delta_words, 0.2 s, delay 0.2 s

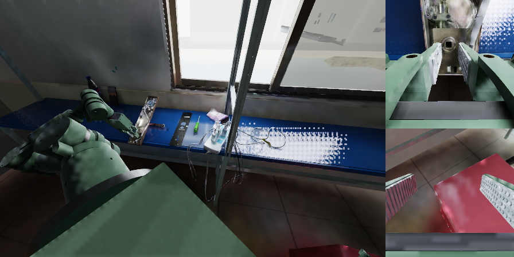R 732 763 61, 52 70 49, 68 1 -73, 85. L -358 530 581, 8 92 38, 98 0 -20, 24. Base. Head 46 40. Camera 575, -1 64 77, 100 1 0

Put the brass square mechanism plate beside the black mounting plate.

R right 0 L down 2 away 1 tipaway 0 open 2 B500500500 E499499
